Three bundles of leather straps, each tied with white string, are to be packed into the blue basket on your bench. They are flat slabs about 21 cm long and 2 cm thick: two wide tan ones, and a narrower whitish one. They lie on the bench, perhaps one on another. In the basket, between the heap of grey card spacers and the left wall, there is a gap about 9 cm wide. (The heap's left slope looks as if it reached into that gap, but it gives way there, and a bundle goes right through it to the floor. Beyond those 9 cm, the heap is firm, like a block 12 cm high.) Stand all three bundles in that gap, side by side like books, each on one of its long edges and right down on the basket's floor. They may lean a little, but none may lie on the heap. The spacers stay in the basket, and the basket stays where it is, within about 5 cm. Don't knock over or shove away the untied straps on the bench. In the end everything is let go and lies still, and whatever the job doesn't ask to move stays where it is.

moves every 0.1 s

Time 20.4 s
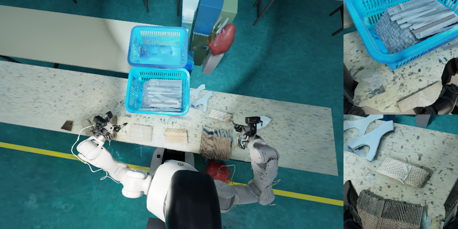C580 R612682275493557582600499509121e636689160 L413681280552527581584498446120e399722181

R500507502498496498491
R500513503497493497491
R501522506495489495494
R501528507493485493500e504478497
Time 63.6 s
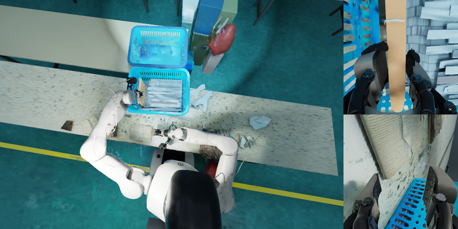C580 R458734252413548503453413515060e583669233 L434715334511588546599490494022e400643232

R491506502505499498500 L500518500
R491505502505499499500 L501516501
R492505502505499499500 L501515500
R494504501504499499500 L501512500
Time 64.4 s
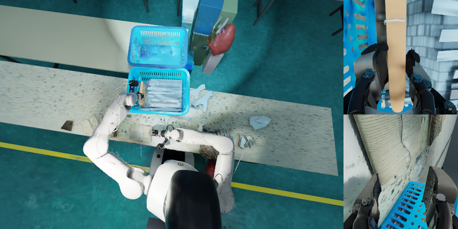C580 R453736252413550506451413507060e578669234 L434725334511588546599490494022e400646234

R497503502502499499500 L501504501
R498504502503499499500 L501504501
R498504501 L501504501
R499502501 L501502501
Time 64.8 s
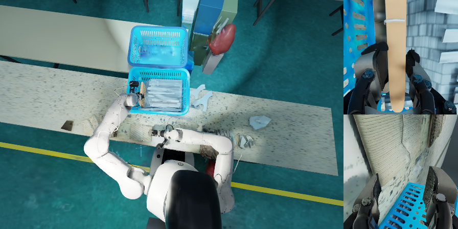C580 R452736252414550506450414504060e577669234 L434727334511588546599490494022e401647234

R500502502
R500502502
R500502501 L501499501
L501499501
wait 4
L500499501500500500514
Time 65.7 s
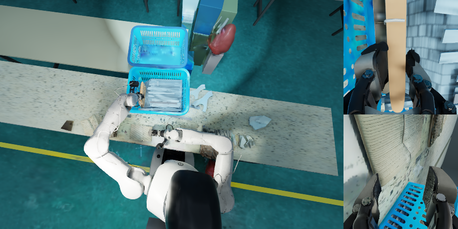C580 R452737252414550506450414504060e576669234 L434727334512588546599490494022e401647234

L500499501500500500509
L500500500500500500507
L500501499
hold
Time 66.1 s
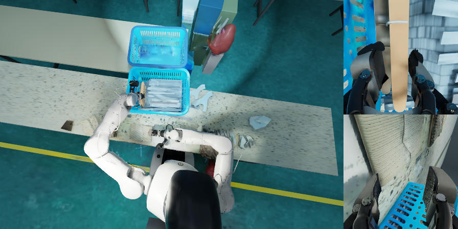C580 R452737252414550506450414504060e576669234 L434727335512588547599490494030e401647234

hold
L499495499
L498489499
L497476500
L496467501
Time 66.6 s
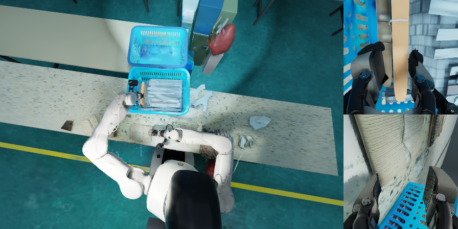C580 R452737252414550506450414504060e576669234 L434721334512588545599490494030e400645233

L495458502
L494454503
L494452503
L495453503
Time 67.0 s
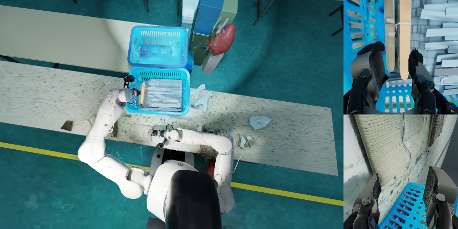C580 R452737252414550506450414504060e576669234 L432705334512588545599490494030e400640230

L498470502
L499488502
hold
hold
hold
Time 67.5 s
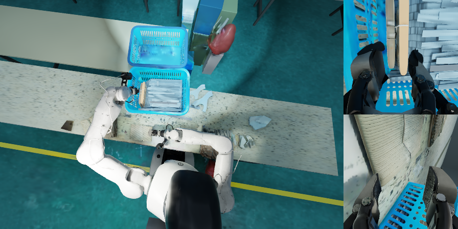C580 R452737252414550506450414504060e576669234 L431699334512588546599490494030e400638229

L494499488499504502535
L489497476497507504535
L487495469496509505524
L488494467496510505506
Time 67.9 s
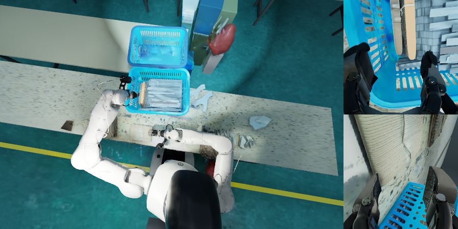C580 R452737252414550506450414504060e576669234 L427699324511591541599496484065e396638224

L487495466496510505500
L491496478498507503500
L492496478498507503500
L489496470496509504500
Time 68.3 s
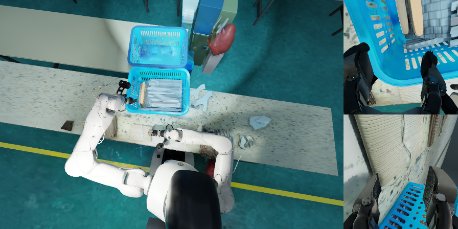C580 R452737252414550506450414504060e576669234 L422698313509593535596501472065e390639217

L487495466496510505500
L491496478498506503500
L492498478498507503500
L489499471497510504500
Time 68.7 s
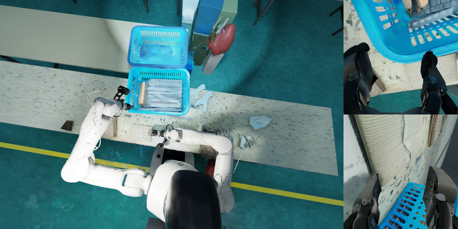C580 R452737252414550506450414504060e576669234 L417697302507595529592505461065e385642210

L488499466496512504500e488509478
L488502467497513503500e487512477
L487504468498514503500
L490506473498512502500
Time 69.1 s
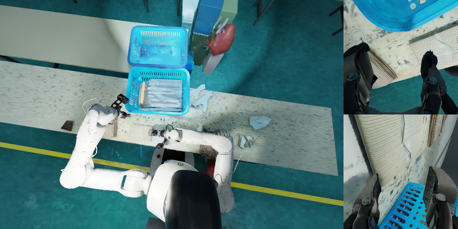C580 R452737252414550506450414504060e576669234 L412699288506597523582508444065e380648202

L492509474499513500500
L491514472499516499500
L493512477499513499500
L494516477499515498500e501479471
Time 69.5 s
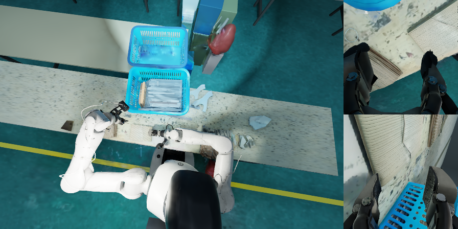C580 R452737252414550506450414504060e576669234 L409704279511597519570506429065e377652194

L492521476500517498500e505466469
L490516481499510500500
L492520483499510498500
L495525484500516496500
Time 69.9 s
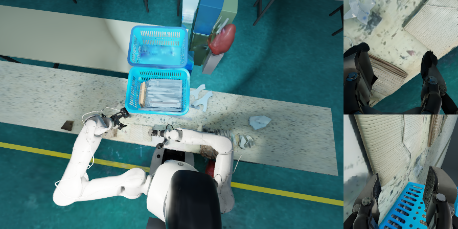C580 R452737252414550506450414504060e576669234 L406712272518597517554505416065e378645186

L495520486499511497500
L497521488500510496500
L497527488501515495500
L498522489499510496500
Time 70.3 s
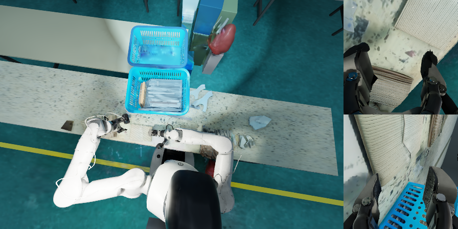C580 R452737252414550506450414504060e576669234 L404722266525596512537502407065e378645183

L498522491500510495500
L497528490501515494500
L495529485498515496500e524451529
L498534480496518495500e514475528
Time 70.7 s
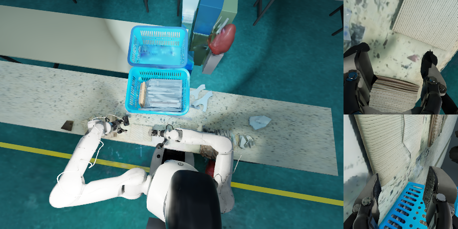C580 R452737252414550506450414504060e576669234 L403727266531594514529504404065e382636186

L498534480496518495500e504496522
L497530483497514495500
L499517492499506497500
L500511496500504497500e501501507
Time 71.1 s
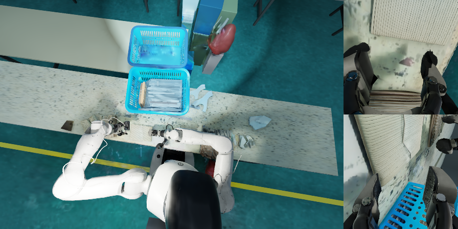C580 R452737252414550506450414504060e576669234 L402738260538592504509500400065e382637192

L499510497501505497500e503498510
L497511495499505499500
L498509497500504499500
L500507498500503498500e504496510
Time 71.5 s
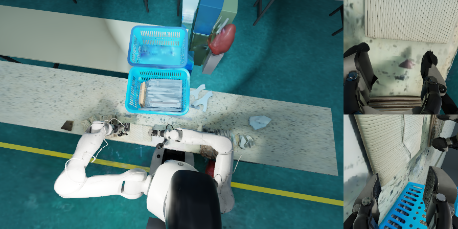C580 R452737252414550506450414504060e576669234 L402742259541591501502500400065e382638195

L499506498500502498500e507491513
L497506497499503500500
L498506497500503500500
L500505498500502499500e506494511
